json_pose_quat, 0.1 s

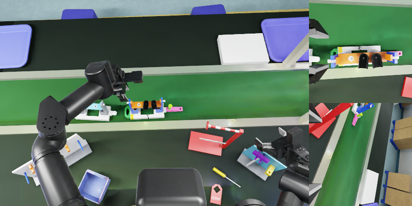R 354 -427 252, 75 33 -57, 40 -92 -1, 107. L 561 184 189, -2 -21 -98, -100 -1 2, 53. Camera 76 23 1252, 38 2 -92, 1 -100 -2
{"right": {"position": [0.354, -0.427, 0.252], "rotation": [0.100, -0.869, -0.179, -0.450], "gripper": 0.107}, "left": {"position": [0.561, 0.184, 0.189], "rotation": [0.084, 0.709, -0.697, 0.068], "gripper": 0.053}}

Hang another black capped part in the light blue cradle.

{"left": {"position": [0.536, 0.098, 0.178], "rotation": [0.079, 0.677, -0.730, 0.049]}}
